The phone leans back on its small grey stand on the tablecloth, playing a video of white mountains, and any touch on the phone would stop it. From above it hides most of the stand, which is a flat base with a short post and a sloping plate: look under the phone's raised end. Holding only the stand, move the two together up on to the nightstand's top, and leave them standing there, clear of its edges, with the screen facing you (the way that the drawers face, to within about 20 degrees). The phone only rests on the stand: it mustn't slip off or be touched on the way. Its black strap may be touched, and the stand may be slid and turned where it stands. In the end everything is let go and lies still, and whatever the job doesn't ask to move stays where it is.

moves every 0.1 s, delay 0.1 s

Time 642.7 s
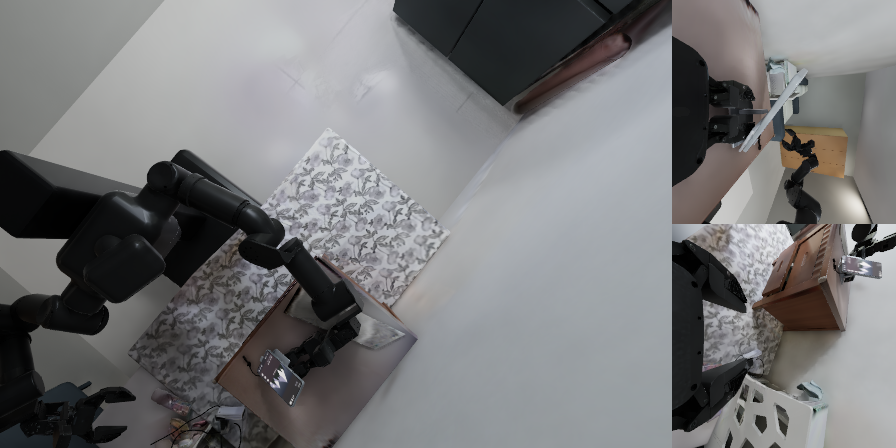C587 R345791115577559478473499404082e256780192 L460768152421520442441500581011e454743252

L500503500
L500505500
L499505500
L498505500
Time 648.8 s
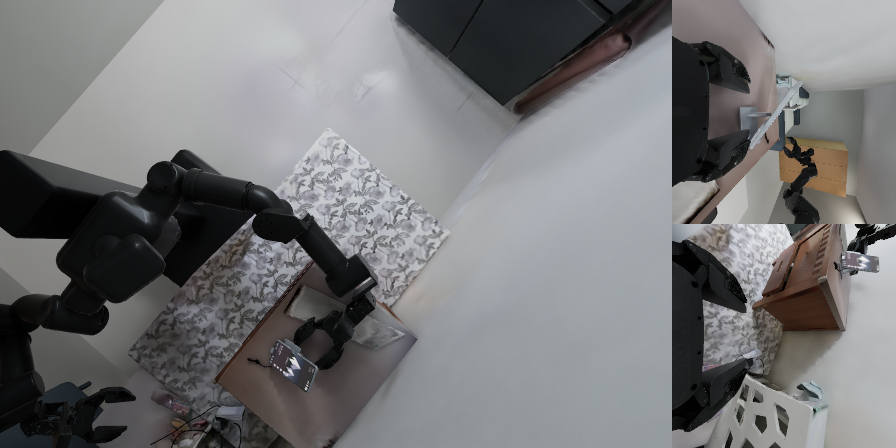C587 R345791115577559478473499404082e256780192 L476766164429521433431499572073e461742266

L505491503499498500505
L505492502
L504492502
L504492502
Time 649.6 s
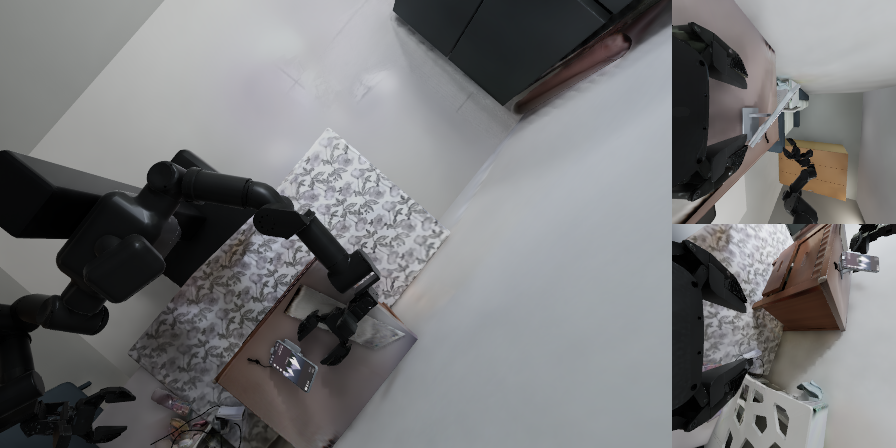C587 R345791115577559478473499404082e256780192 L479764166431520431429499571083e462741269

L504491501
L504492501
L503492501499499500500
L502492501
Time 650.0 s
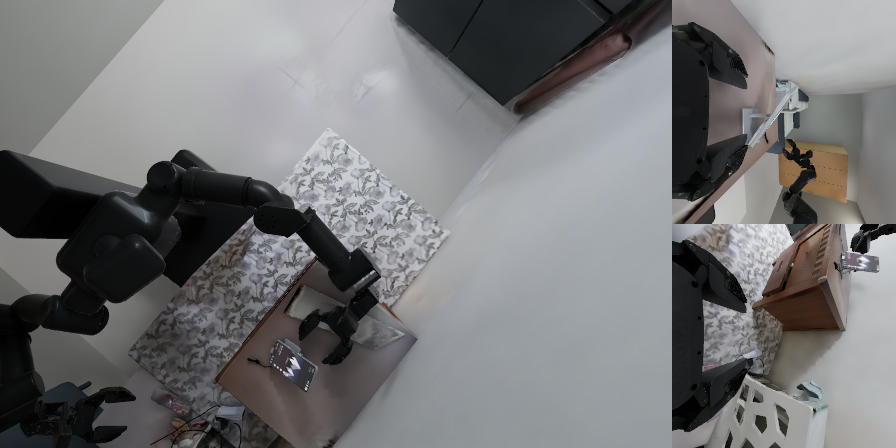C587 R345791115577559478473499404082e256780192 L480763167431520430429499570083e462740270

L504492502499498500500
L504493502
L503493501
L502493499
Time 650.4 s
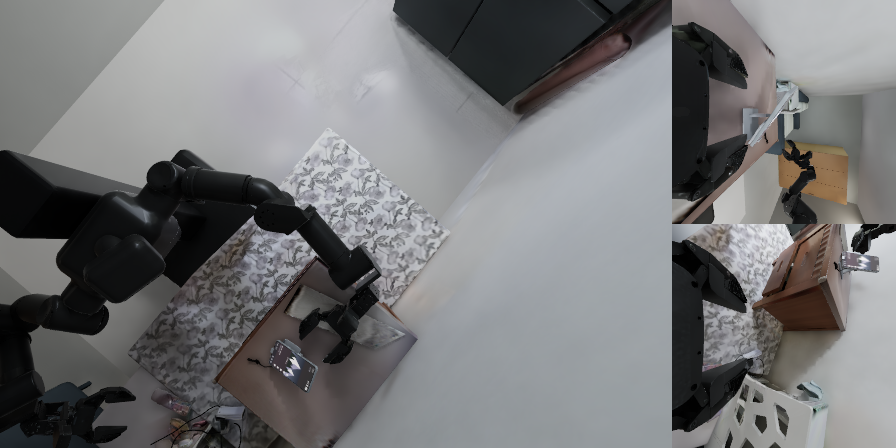C587 R345791115577559478473499404082e256780192 L481763168432521429428499569083e463739272

L501494499
L501494499
L501494499
L501495499
L500496499
L500497500
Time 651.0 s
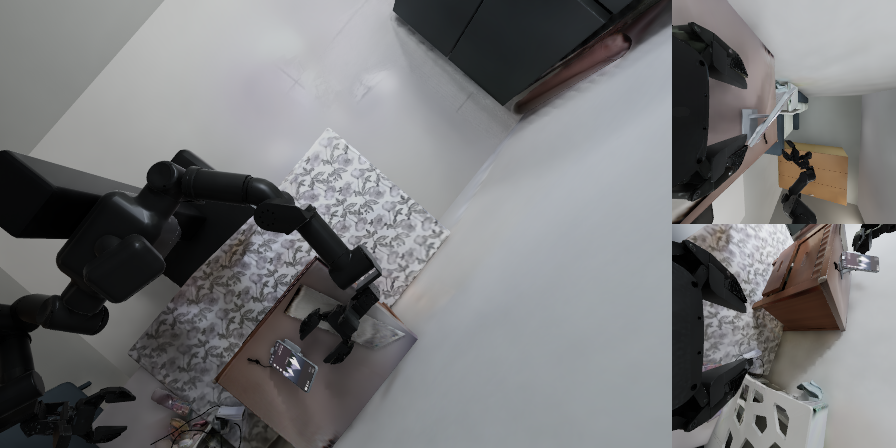C587 R345791115577559478473499404082e256780192 L481762168433520429427500569083e463739272

hold
hold
hold
hold
L501505501500500500483
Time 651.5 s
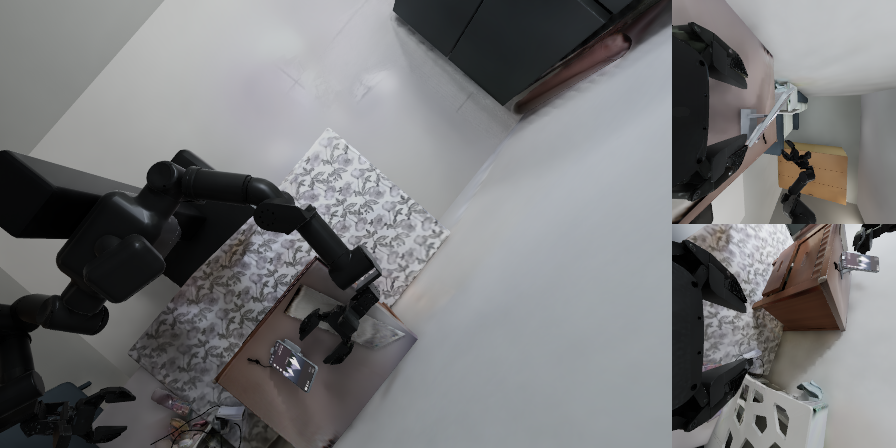C587 R345791115577559478473499404082e256780192 L481761168432520429428500569083e463739272

L501510501500501500483
L501510501500501501486
L498510500500502501474
L497509500500502500481
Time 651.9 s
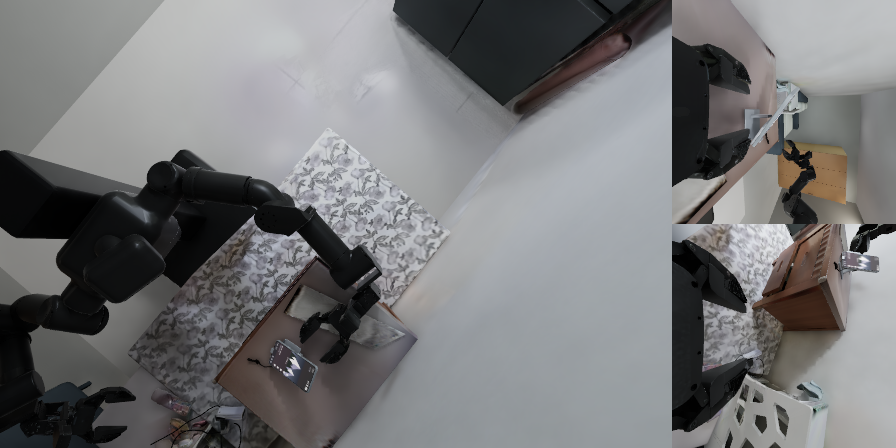C587 R345791115577559478473499404082e256780192 L481764168432519430428500569065e462741271

L498507500500501500485
L496506500500502500476
L495506499500502500480
L494506498500502500485
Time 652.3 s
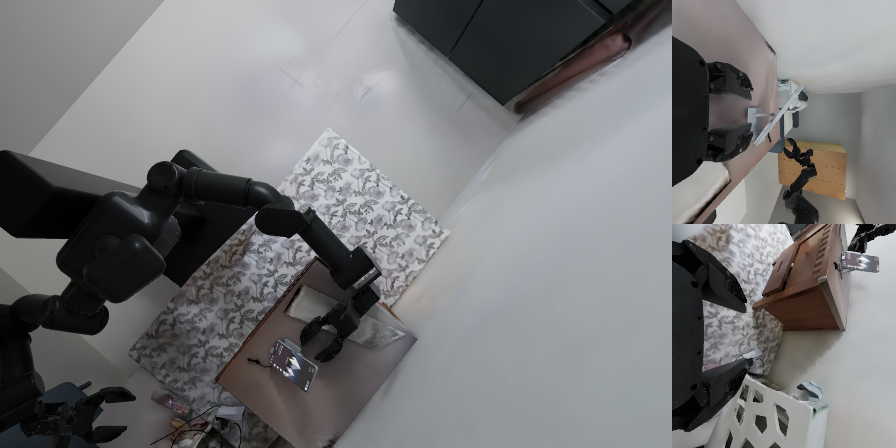C587 R345791115577559478473499404082e256780192 L481766168430519431429500571040e462743269

L494503498500502500479
L494502497501501500483
L494502497501501499488
L495502498500501499495
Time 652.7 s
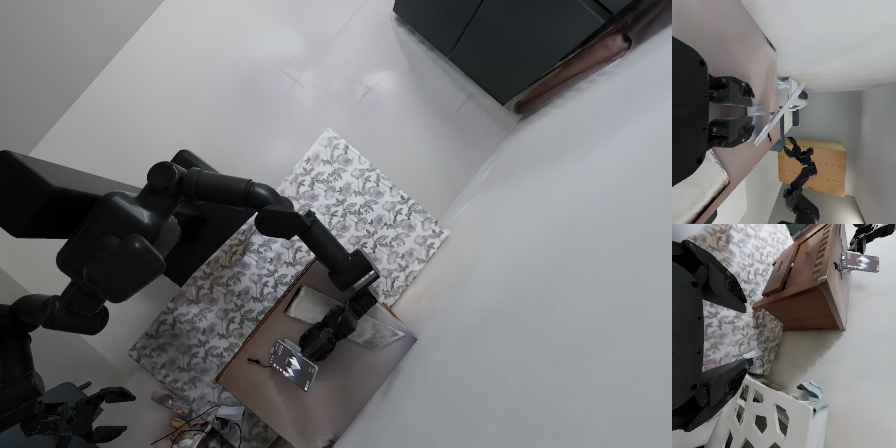C587 R345791115577559478473499404082e256780192 L478767167429519432431499572018e462743268

L497503499
L497503498
L497502498
L497502498
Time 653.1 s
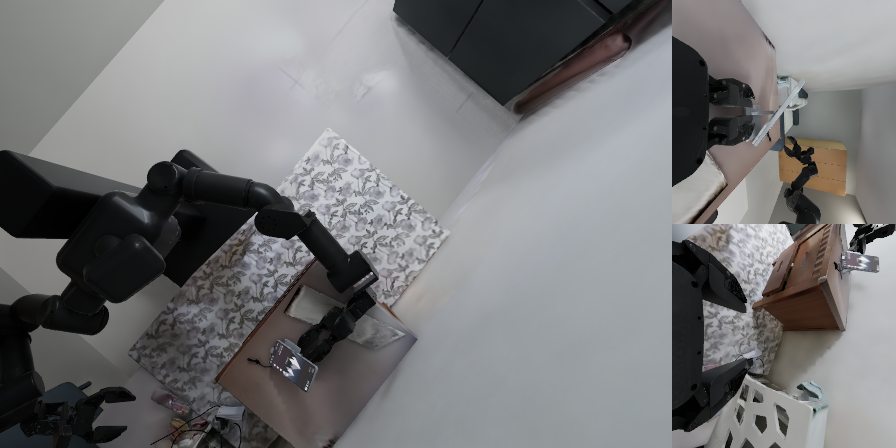C587 R345791115577559478473499404082e256780192 L477767166429519432431500572015e462743269

L497502498
L498502498501501500500
L498502498
L497502498
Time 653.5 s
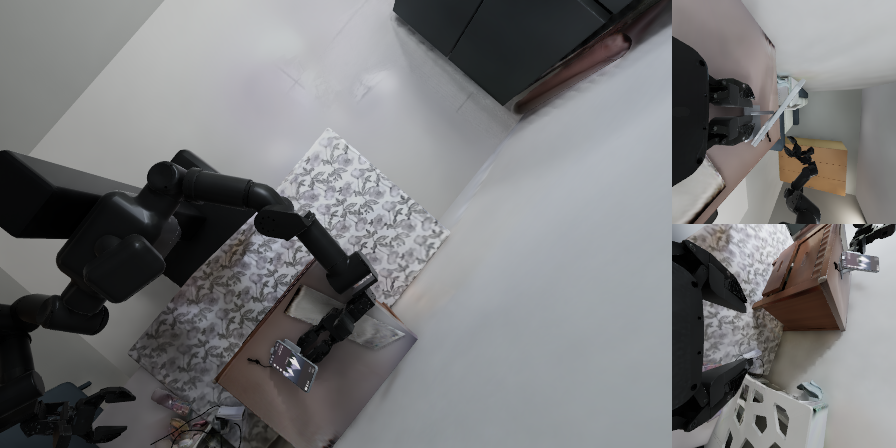C587 R345791115577559478473499404082e256780192 L476767166429520433431500573015e462743268

L497502498
L497502498
L497501498
L496501497
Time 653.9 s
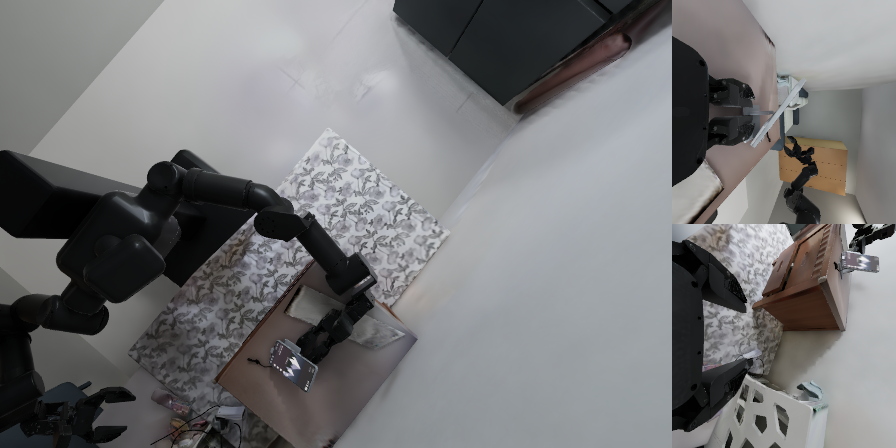C587 R345791115577559478473499404082e256780192 L475768165429519433431499573015e462743268

L498501499
hold
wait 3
L498502498
L496502497
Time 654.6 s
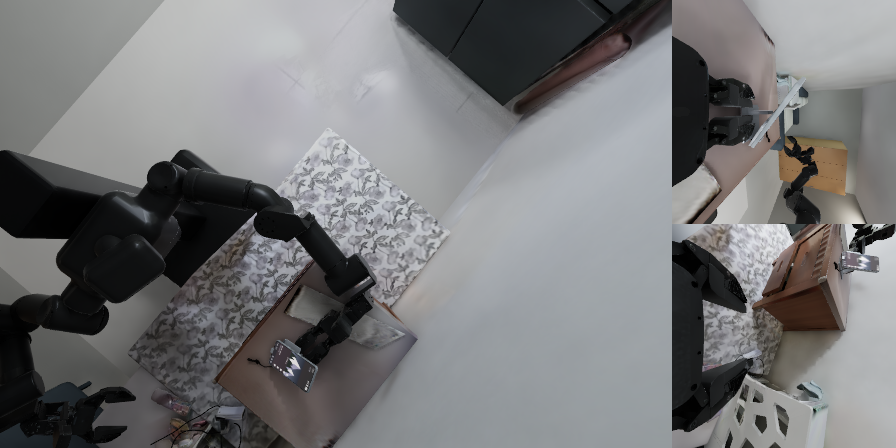C587 R345791115577559478473499404082e256780192 L475768164428520433431499573015e462743268

L494502496
L495502497500499500500
L496501498
L497501499
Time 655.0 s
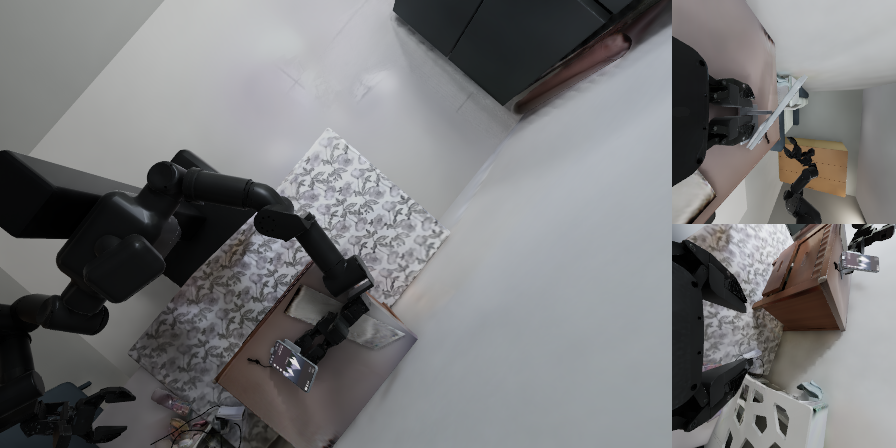C587 R345791115577559478473499404082e256780192 L473768163429520432431499572015e462742269

L497500498
L497500498500499500500
L497501498
L498501498
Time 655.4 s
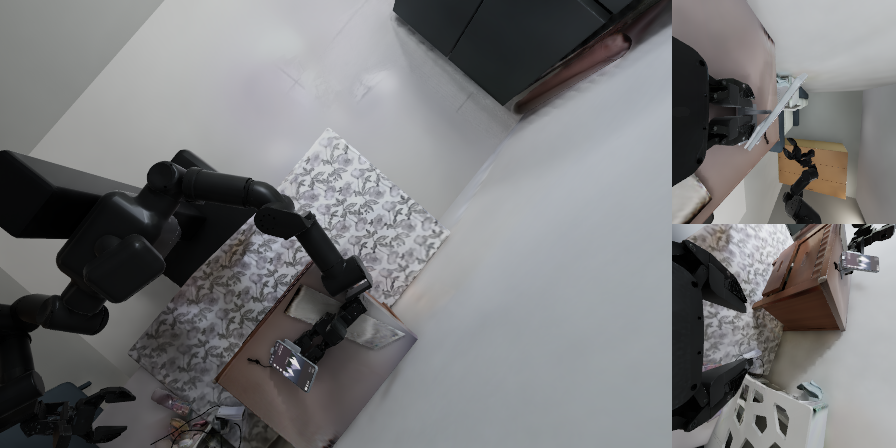C587 R345791115577559478473499404082e256780192 L472768162430520432430499572015e462741270

L497501498500499499500
L497500498
L498501501500500500492
L500501501500500500492
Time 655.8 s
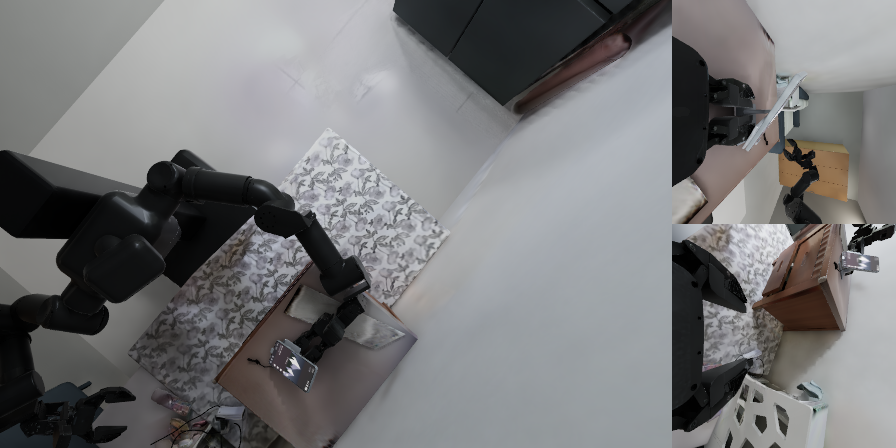C587 R345791115577559478473499404082e256780192 L471768161431520431429500571014e463741271

L500500500500500500487
L500501500500500500491
L500501500500500500492
L500501500500500500492
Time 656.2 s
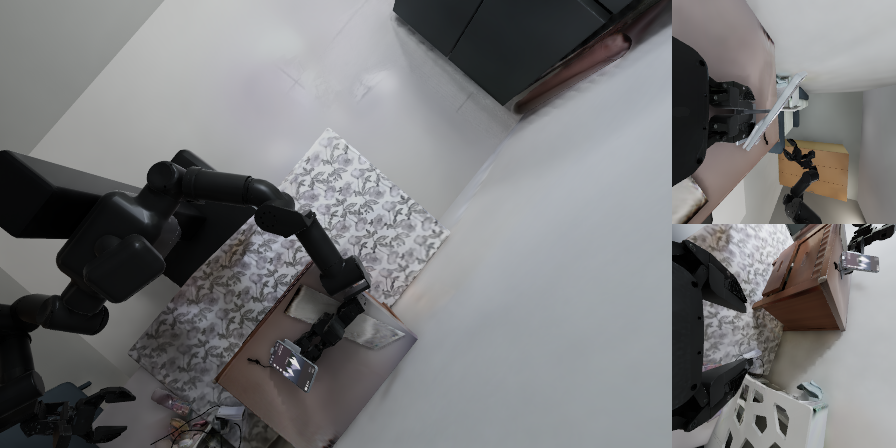C587 R345791115577559478473499404082e256780192 L471768161431520431429500571009e462741271

hold
L498500501500502500492
L497500501500505500492
L497500500500504500492
L496500499500504500492
L496500501500505500492
